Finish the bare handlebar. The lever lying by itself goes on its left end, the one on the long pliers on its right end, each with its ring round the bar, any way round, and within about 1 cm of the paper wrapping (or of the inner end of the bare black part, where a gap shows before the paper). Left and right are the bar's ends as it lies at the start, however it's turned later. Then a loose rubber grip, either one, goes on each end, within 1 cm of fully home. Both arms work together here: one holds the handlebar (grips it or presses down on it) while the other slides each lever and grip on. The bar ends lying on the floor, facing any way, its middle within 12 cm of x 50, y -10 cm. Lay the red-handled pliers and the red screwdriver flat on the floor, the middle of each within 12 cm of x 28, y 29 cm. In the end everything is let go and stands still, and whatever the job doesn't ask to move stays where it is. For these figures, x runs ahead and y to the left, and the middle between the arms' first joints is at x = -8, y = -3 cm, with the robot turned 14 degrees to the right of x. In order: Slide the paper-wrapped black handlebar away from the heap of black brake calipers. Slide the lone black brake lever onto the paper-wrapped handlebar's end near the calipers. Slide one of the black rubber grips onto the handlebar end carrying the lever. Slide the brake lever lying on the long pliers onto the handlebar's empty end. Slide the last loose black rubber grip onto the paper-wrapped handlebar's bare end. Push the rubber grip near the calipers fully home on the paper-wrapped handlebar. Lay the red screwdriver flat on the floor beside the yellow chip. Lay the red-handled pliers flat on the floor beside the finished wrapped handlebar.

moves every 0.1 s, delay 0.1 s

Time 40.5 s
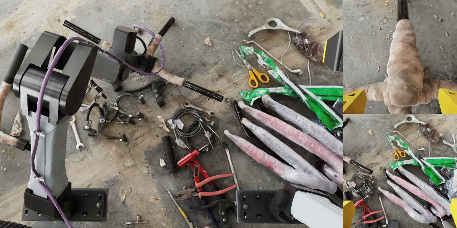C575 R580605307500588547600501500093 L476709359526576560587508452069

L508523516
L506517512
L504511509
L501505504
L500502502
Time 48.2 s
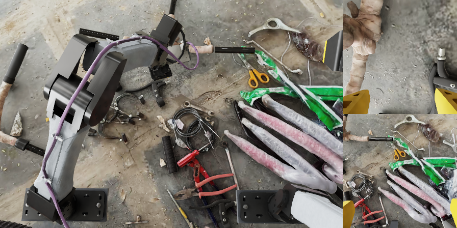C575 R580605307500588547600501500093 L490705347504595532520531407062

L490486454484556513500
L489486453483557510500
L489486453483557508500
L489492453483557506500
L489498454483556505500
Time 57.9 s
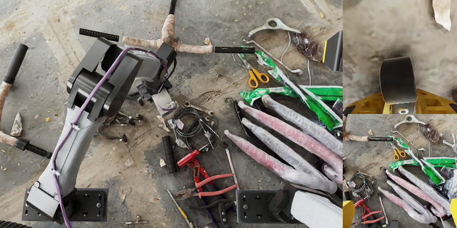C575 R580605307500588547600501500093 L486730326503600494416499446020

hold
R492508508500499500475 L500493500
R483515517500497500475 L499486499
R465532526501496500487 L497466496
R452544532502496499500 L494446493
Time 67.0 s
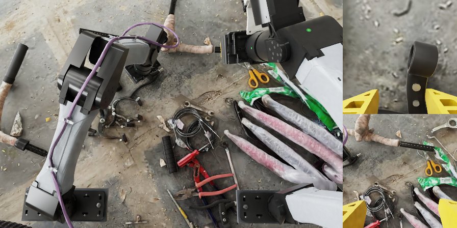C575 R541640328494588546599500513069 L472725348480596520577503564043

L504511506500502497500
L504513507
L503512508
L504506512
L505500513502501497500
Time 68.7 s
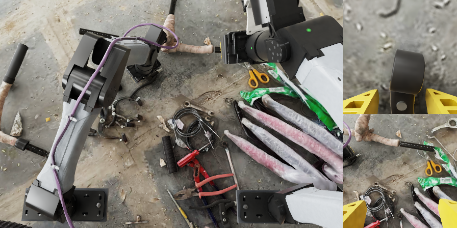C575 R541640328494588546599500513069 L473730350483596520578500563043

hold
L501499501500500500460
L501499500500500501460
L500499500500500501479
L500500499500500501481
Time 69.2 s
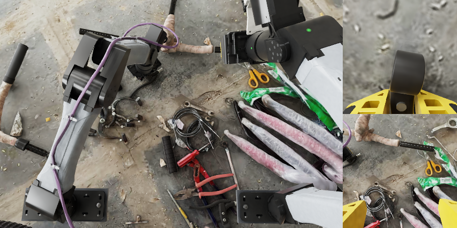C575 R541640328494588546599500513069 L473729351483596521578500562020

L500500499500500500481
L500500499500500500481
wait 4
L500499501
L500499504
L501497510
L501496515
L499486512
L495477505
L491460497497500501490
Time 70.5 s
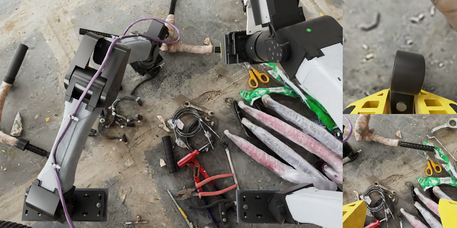C575 R541640328494588546599500513069 L474728355484596523578498562020

L491441496
R491509507501501500500 L486415499500501500490
R481516514502502500500 L482396503502502499490
R464531527505504501500 L459410512503508498490
R453541539507507502500 L437435515502513499490
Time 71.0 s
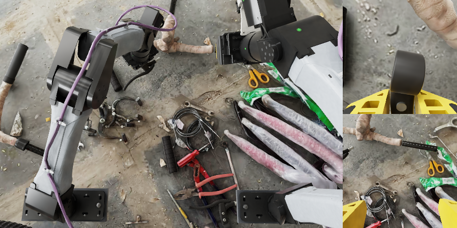C575 R538644329494589545599499514069 L470709355484596522579499561020

R447544548510510504500 L419467516500518501490
R446542553513513505500 L413486518500522502490
R445537556516515506500 L420489524503526502490
R444534557517516507500 L428483532508529502490
R446536557517517508500 L431482537511532503490
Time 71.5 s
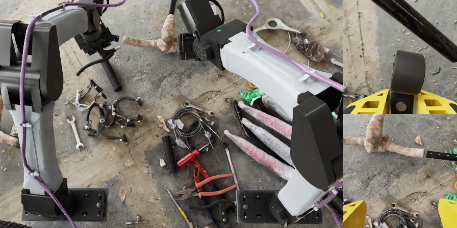C575 R515666343497587549600499507069 L436701361486597522587501549020

R449540555516517508500 L431483540512533504490
R460548553513516507500 L442495541512530505490
R469555552511514506500 L454510538512528506490
R485560548509510504500 L484526525508521504490
R496563543507508503500 L506533516505516502490
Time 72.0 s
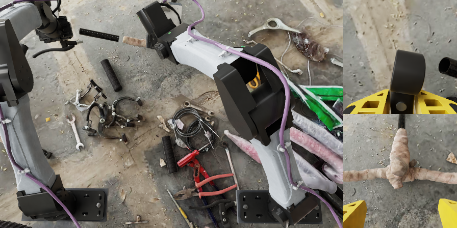C575 R495687362499580560600506493069 L408702370489594534597504523020

R504549533505505502500 L517522515506511500490
R506534527504504502500 L516511516507507499490
R509514521504504501500 L511500516508504499490
R507502517505503502500 L506498512506503499490
R506500511504502501500 L504499508504502499490
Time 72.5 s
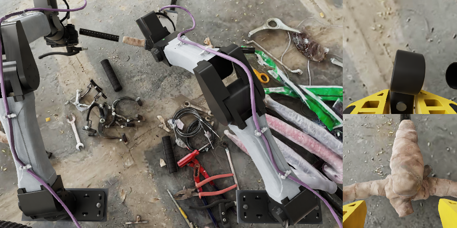C575 R493704371500578562599508490069 L410710372491593536599505513020

R507503508503502500500 L504500506503502498490
R508504506 L504500506503502498490
R508504506 L505500506503502498490
R508505505 L504499506503502499490
R508506503 L503499504
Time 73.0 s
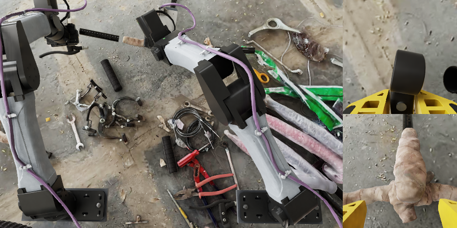C575 R493703372499577564599510490069 L410711373492592537599504512020

R506506501 L502500503
R503505499
R501503498 L502501499
R500501498 L501501498
R500501498 L501501498
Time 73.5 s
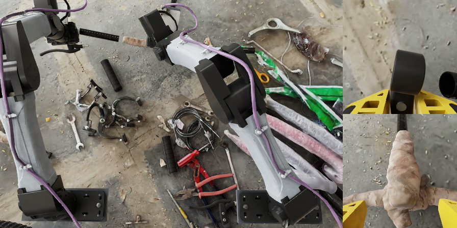C575 R495704373501576565599509488069 L411710374493592539599503511020

R500501498 L500501498
R500501498
R500501498
R500501498
R500501498
R500501498
R500501498
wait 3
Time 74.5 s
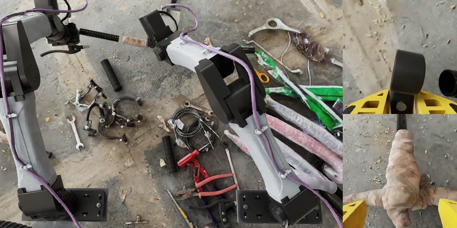C575 R495704373501576564599509488069 L411711374493592539599503511020

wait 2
R500504504
R500508508
R500516515
R500521523
R502521526
R504520526
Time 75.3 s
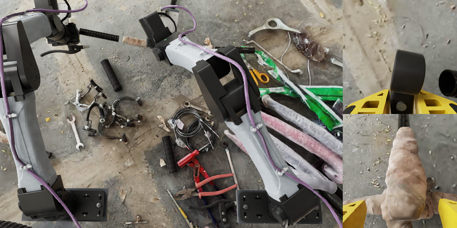C575 R494710376501576565599508488069 L411711374493592539599503511020

R503514519
R501509514
R499504506497498501500
R497501503497498501500
R498500502497499501500
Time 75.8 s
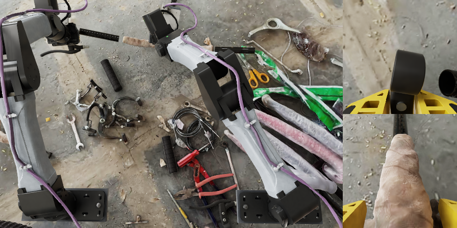C575 R496716382503576565599507487069 L411711374493592539599503511020

R498500502
R499501501
hold
hold
hold
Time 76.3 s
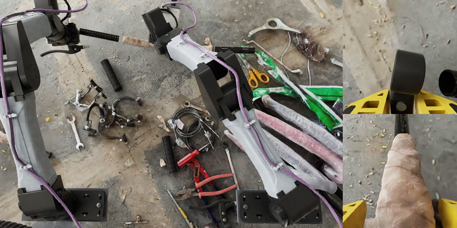C575 R495716383502577564599507488069 L411711374493592539599503511020

hold
hold
R499500501501500501460
R499500501501500501460
R499500501501500501460
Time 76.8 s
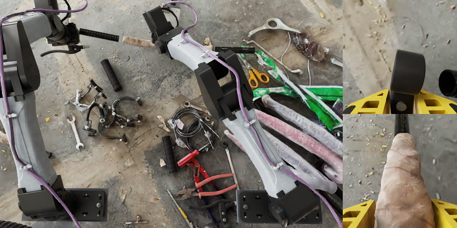C575 R496716383502577563599508488046 L411711374493592539599503511020

R498499500501500501460
R499499501501500501460
R499500501501500501460
R499499501
hold
R499502500
R499504499500500500490
R499503499
R499503499
R499503499
R499503499
R499503499
R499503499
R499503499
R499503499
R499503499 L503500498
R499503499 L505500497
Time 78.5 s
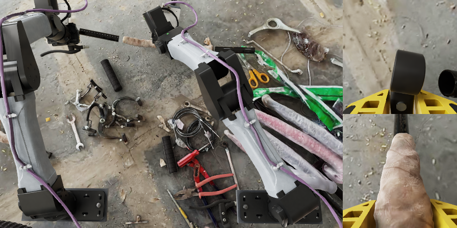C575 R496716383502577563599508488046 L411711374493592539599503511020

R499503499 L507499496500499500490
R499503499 L509495501
R499503499 L509492505503499500490
R499503499 L505489508504498500490
R499503499 L502488509505498500490
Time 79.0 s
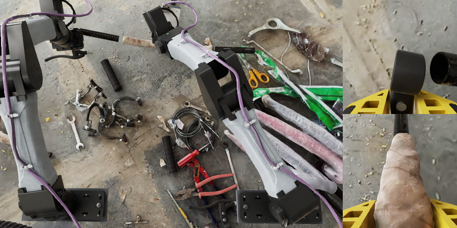C575 R496716383502577563599508488046 L415714370494594535600503509020

R499503499 L500488509505497500490
R499503499 L499488509505497501490
R499503499 L499487510505498501490
R499503499 L499486511505498501490
R499503499 L499486510505498501490
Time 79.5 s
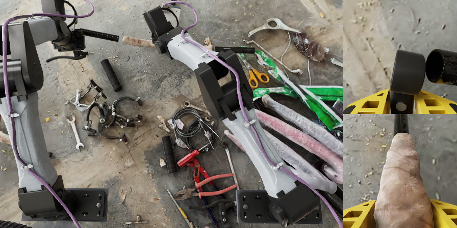C575 R496716383502577563599508488046 L415714370494593535600503510020

R499503499 L498486510505498501490
R499503499 L498487510504498501490
R499503499 L498487508504498501490
R499503499 L499488507503499500490
R499503499 L499489507
R499503499 L500493504
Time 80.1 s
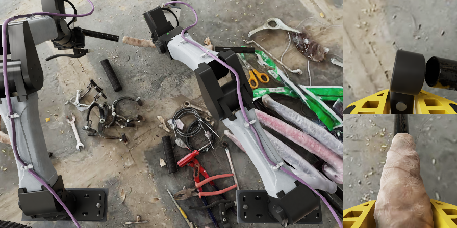C575 R496716383502577563599508488046 L415712372493592537599503512020

R499503499 L500498502
R499503499
R499503499
R499503499 L500498503
R499503499 L501497504
R499503499 L501497504
R499503499 L501498503
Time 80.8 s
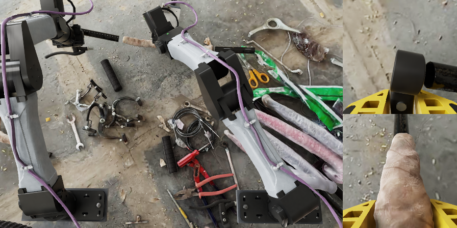C575 R496716383502577563599508488046 L415711373493592539599503512020

R499503499 L501501499
R499503499 L501503496
R499503499 L501503496
R499503499 L501503496
R499503499 L501503496
R499503499 L501503496
R499503499 L501503497
R499503499 L501503496
R499503499 L501503497
R499503499 L500503497
R499503499 L500503497
R499503499 L500503496
R499503499 L500503497
R499503499 L500503497
R499503499 L500502498
R499503499 L500502498
R499503499 L500502498
R499503499 L500502498
R499503499 L500502498
R499503499
R499503499
R499503499 L501500500
R499503499 L503500502
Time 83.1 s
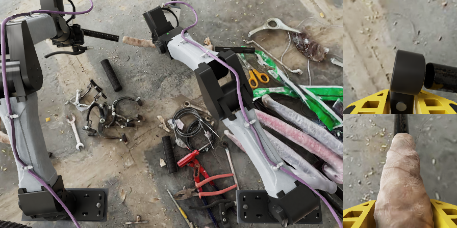C575 R496716383502577563599508488046 L415711373493592539599503512020

R499503499 L503499502
R499503499 L502499503
R499503499 L502500502
R499503499 L502501501
R499503499 L502501502
R499503499 L501501502
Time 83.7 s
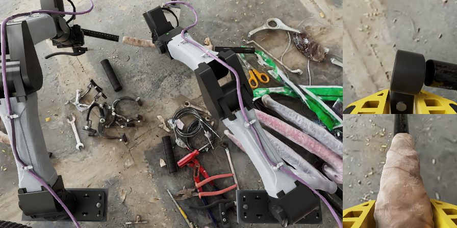C575 R496716383502577563599508488046 L415711372493593537599503512020

R499503499 L501499503
R499503499 L501499503
R499503499 L501500503
R499503499 L501499503
R499503499 L501499503
R499503499 L501499503
R499503499 L501499503
R499503499 L501499504
R499503499 L501499504
R499503499 L500499503
R499503499 L500499502
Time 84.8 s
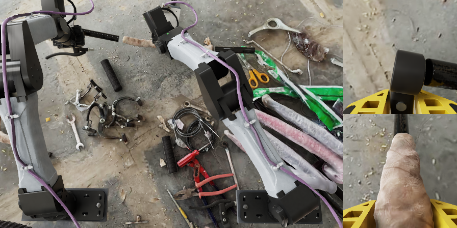C575 R496716383502577563599508488046 L416711372493592538599503511020

R499503499
R499503499
R499503499
R499503499
R499503499 L504500501500501500490
R499503499 L509500501500502500490
R499503499 L512500502500503500490
R499503499 L514500502500503500490
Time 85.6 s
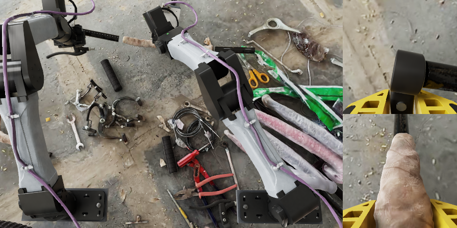C575 R496716383502577563599508488046 L417711372493592538599503511020

R499503499 L510500501
R499503499 L510500501
R499503499 L510500501
R499503499 L510500501500503499490
R499503499 L510500501500503499490
R499503499 L510500501500503499490
